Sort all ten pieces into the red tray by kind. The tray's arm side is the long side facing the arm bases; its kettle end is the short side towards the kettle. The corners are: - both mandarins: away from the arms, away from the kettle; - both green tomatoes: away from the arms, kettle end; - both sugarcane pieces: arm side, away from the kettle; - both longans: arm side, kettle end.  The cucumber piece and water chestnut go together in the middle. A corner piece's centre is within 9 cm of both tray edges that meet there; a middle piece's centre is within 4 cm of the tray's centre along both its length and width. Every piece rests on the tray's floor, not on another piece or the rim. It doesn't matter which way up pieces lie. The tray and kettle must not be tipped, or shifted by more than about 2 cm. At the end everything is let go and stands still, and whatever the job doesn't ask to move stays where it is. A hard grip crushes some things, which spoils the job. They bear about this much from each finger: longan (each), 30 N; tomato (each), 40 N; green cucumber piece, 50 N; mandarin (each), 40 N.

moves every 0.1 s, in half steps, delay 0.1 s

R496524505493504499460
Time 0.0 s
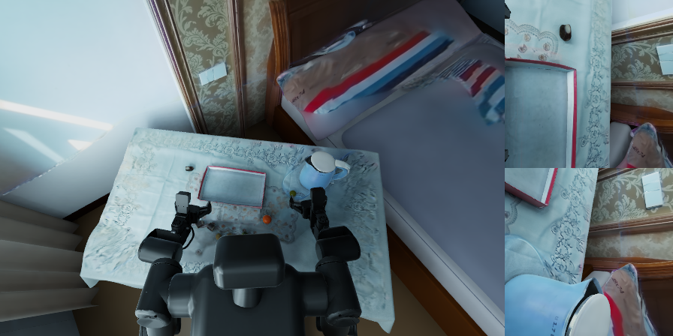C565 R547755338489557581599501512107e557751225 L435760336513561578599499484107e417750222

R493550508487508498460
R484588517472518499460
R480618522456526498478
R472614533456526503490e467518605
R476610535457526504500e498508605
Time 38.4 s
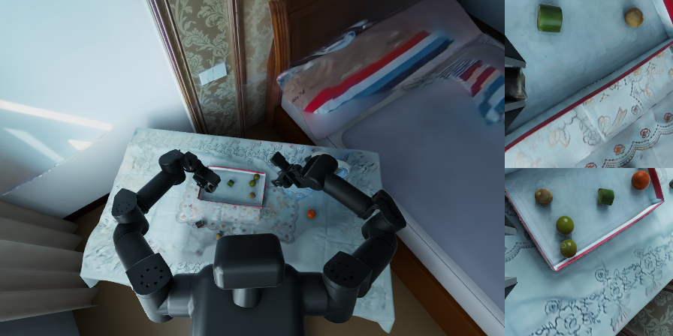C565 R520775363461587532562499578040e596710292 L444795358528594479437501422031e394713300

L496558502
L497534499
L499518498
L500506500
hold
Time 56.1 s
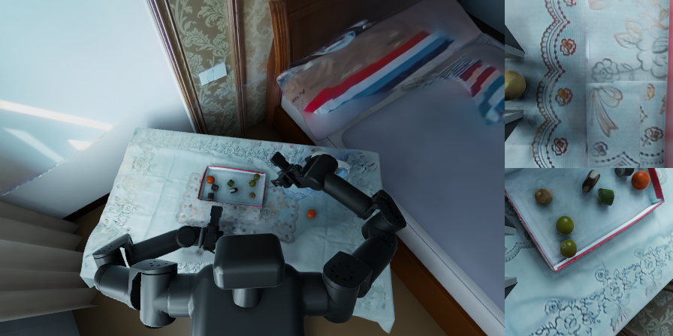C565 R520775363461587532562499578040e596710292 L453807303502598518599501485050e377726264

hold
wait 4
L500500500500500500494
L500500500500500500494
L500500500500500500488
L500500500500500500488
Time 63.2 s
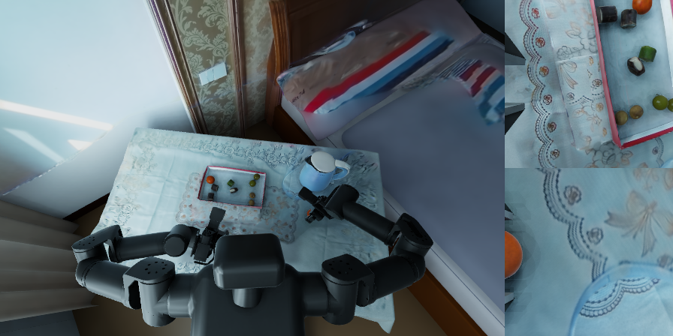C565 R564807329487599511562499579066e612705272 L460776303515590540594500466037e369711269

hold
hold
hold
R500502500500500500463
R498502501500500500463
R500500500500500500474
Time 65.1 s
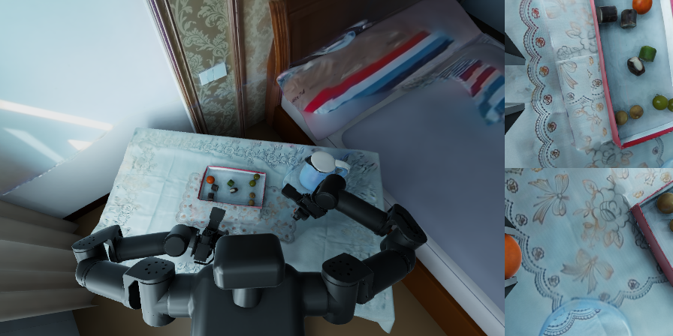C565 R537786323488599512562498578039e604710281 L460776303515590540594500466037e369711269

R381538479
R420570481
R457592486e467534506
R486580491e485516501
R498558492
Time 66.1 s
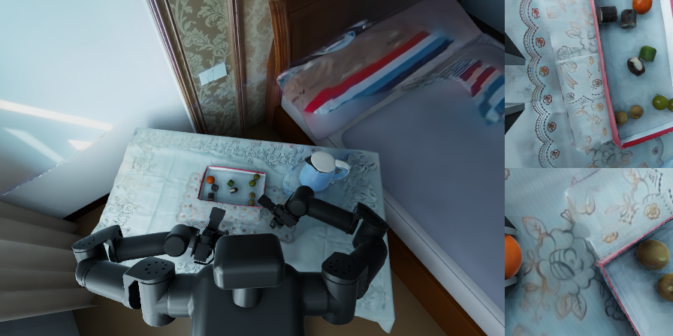C565 R520807320487599511562499579039e591723287 L460776303515590540594500466037e369711269

hold
R499500498500500500514 L500500500500500500530
R500500500500500500513 L500500500500500500530
R500500500500500500509 L500500500500500500520
L500500500500500500505
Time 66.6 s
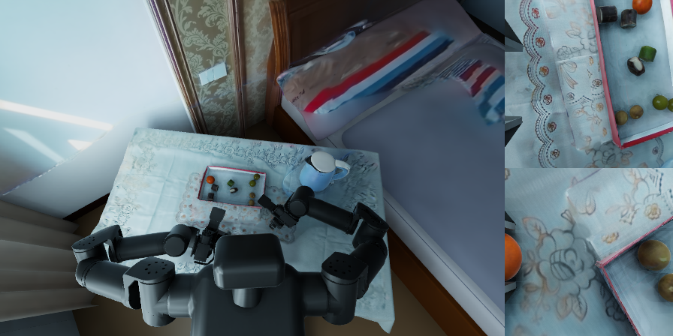C565 R520807320487599511562499579049e591723287 L460776303515590540594500466064e369711269

hold
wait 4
R500474500
R500446500
R524410508505500504500 L524502503
R548390511509500509500 L548506509498500501500
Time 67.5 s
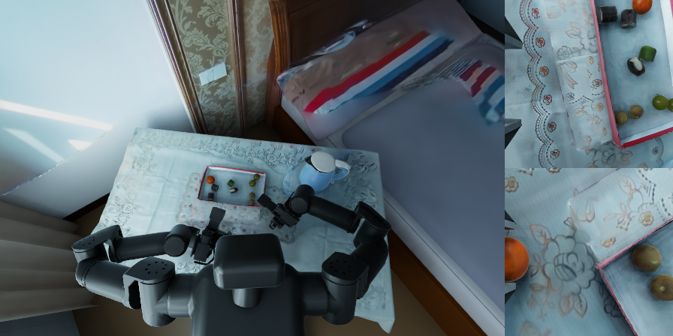C565 R520800319487599511562500579050e594720285 L460776304514590540594500466066e371712270

R590404516516502514500 L589512515496502500500
R613424513517500520500 L615514521496504502500
R628442508517500516500 L631514522496506500500
R623452506515500515500 L632516524496506500500
R594470498507502510500 L633518525496504502500
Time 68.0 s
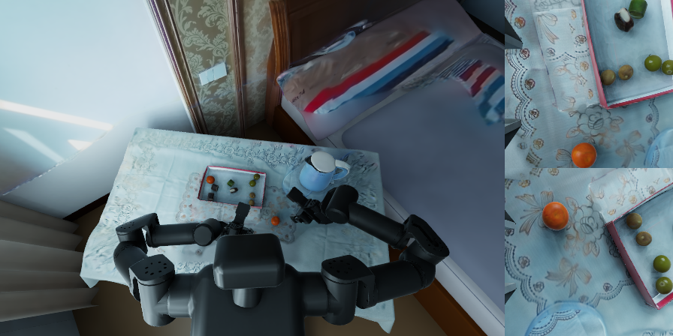C565 R547778324469592525561500579050e616696266 L489780308514592536593500463066e396729287

R571482497505502504500 L633518525496504502500
R531492495 L619528528497506504500
R513500495 L608538529
L569542525499502503500
L536538517e539484523
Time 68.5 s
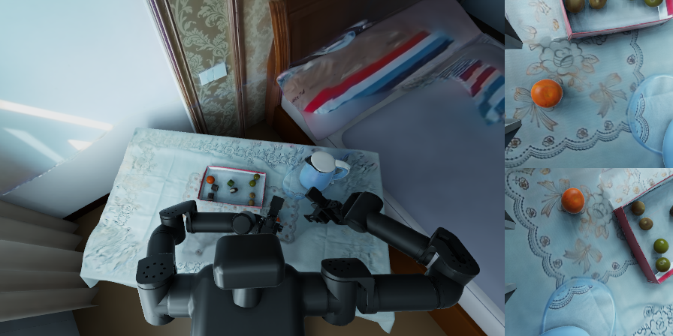C565 R555775323467591527562499578050e621684256 L516787314514594532592499461066e422733298

L511522512e515482519
L501506506
hold
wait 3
L505520509
L509540518
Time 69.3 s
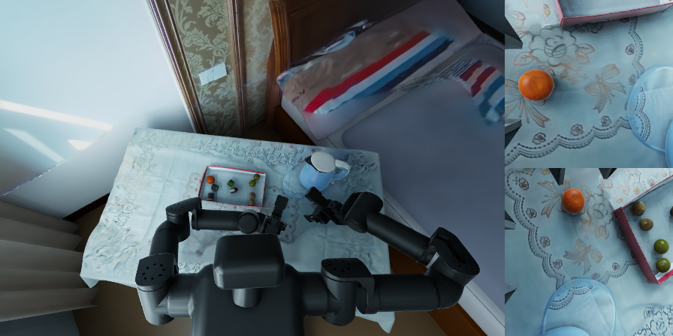C565 R555775323467591527562499578050e621684256 L519792316514594532592500461066e426731301

L508558520
L509566518
L505556513
L502540508
L502524504
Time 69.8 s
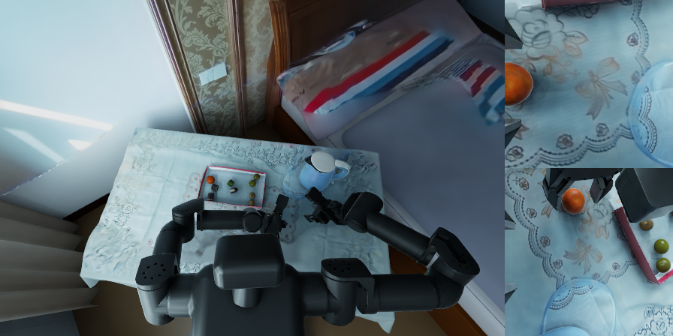C565 R555775323467591527562499578050e621684256 L521804321514594533592500461066e430733300

L500514500
L501506497
L501504497
L501502497
hold
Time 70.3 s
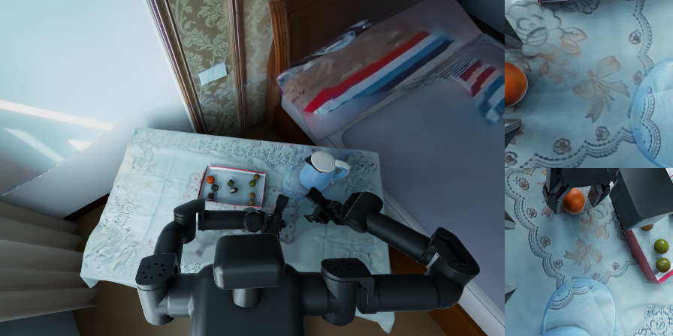C565 R555775323467591527562499578050e621684256 L521807322514594533592500461066e431733300

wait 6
L500500500498500501463
L500500500498500501463
L499500503500500500474
L499500503500500500491
L498500501500500500493
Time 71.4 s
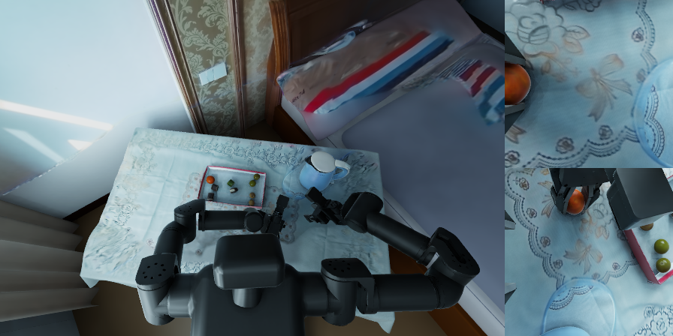C565 R555775323467591527562499578050e621684256 L521807321513594532592500460036e431733300

L498500501500500500493
L498500501500500500494
L500472500500500500504
L500446500500500500490
L490414516
L474398527501496497504
L439422561502492499500
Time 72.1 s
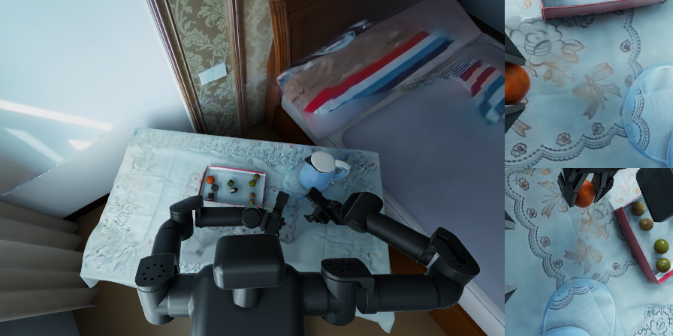C565 R555775323467591527562499578050e621684256 L519795322513594531592501461036e427729302

L412456582502492499500
L393482598502488499500
L394492596502488499500
L390498596501488502500
L390498596501486502500
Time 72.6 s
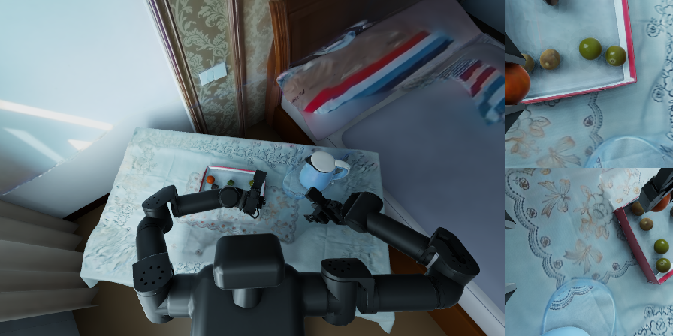C565 R555775323467591527562499578050e621684256 L496787343511594532595500468036e410720305

L391496598503486501500
L390496596500486500500
L388496597501486502500
L389496599503486501500
L392508595501488502500e492486502
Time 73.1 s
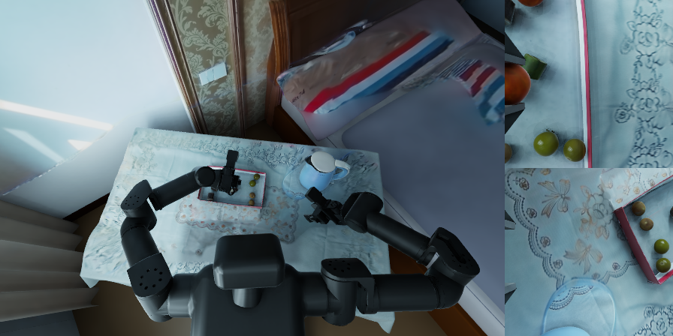C565 R555775323467591527562499578050e621684256 L466787370507594533598499480036e400712305

L392520592501490502500e505492506
L427556563500492500500
L452584538
L483582511
L493566499
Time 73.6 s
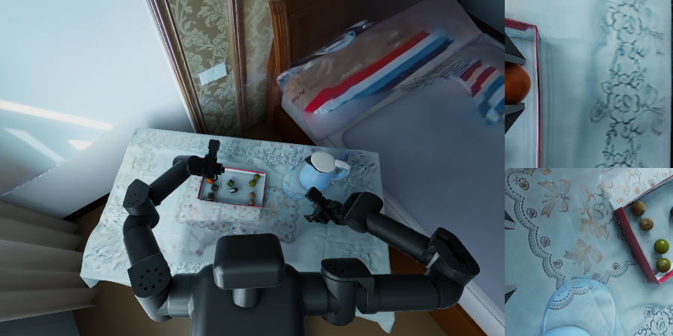C565 R555775323467591527562499578050e621684256 L449799385505594535599500485036e402711306

L503538496
L500522496
L502508499
L503506496
L504504498500498500490
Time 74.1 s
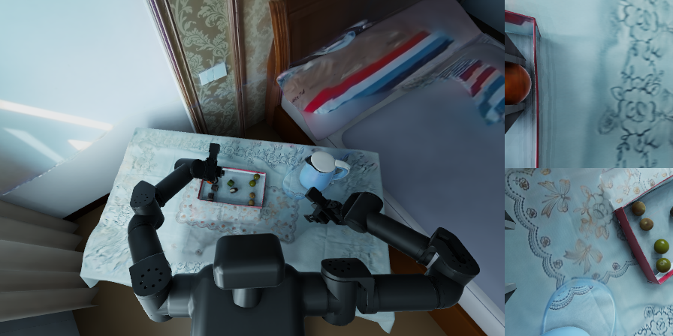C565 R555775323467591527562499578050e621684256 L448805385505594534599501485036e405714307

L502502499500498500504
L504502498
hold
hold
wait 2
L502500499500500500515
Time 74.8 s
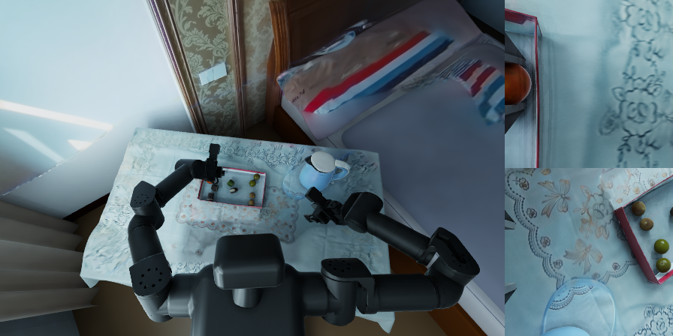C565 R555775323467591527562499578050e621684256 L448806384504594534599501486036e405714306

L500500500500500500515
L500500500500500500511
hold
hold
hold
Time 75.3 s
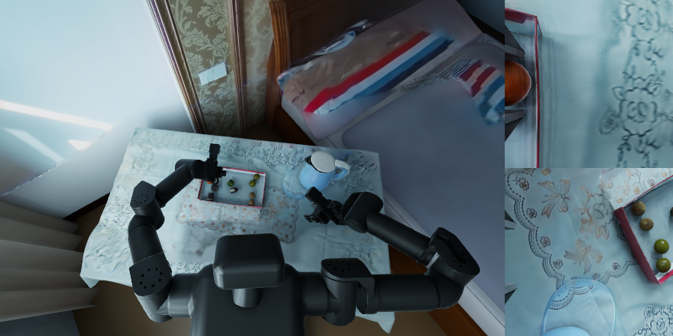C565 R555775323467591527562499578050e621684256 L448806384504594534599501486050e404714306

hold
L500476500
L500452500
L473420496502508499500
L448402487504516498500
L410418479506526499500
L393440468506534499500
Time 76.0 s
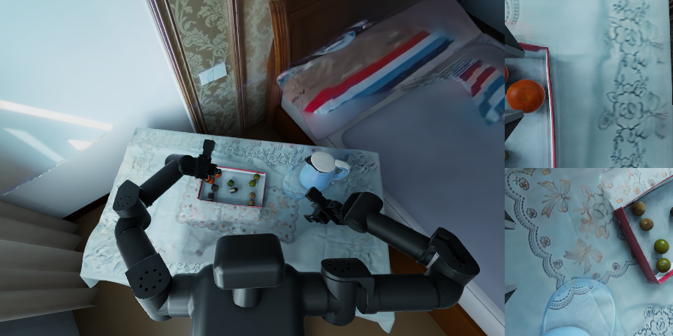C565 R555775323467591527562499578050e621684256 L442791381509594534597499477050e393707303

L374460457505536502500e410462432
L376468457504538500500e417466424
L378472456504538498500
L375472455504538500500
L381474458504532500500
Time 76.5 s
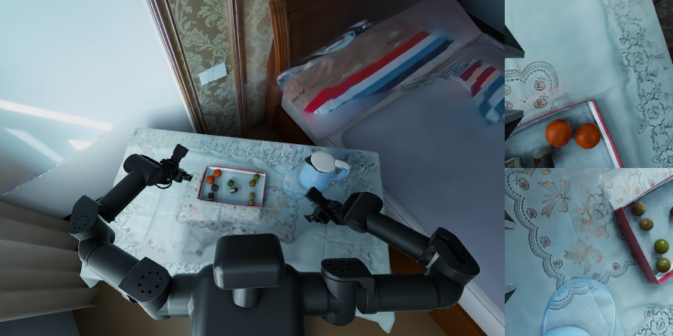C565 R555775323467591527562499578050e621684256 L408780370525591533580500441050e371696284

L387478457504526498500
L416484469502518499500
L439490478501508502500
L473492492
L487498496
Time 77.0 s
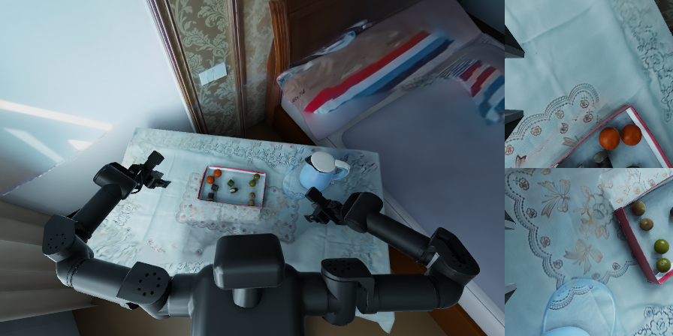C565 R555775323467591527562499578050e621684256 L391776363530590530571500429050e364691272

hold
hold
hold
hold
hold
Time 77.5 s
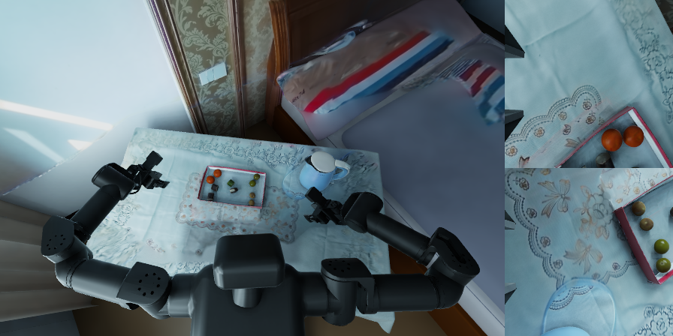C565 R555775323467591527562499578050e621684256 L390776363530591530571500430050e364690272

hold
hold
hold
hold
hold
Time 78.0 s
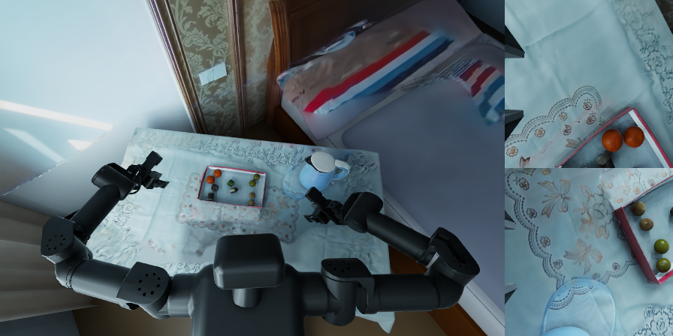C565 R555775323467591527562499578050e621684256 L390776363530591530571500430050e364690272

hold
hold
hold
hold
hold
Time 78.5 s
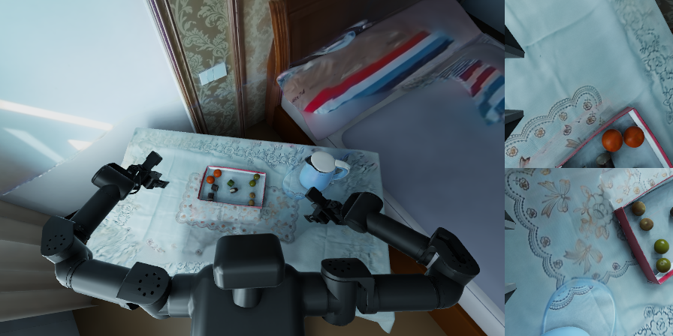C565 R555775323467591527562499578050e621684256 L390776363530591530571500430050e364690272

done
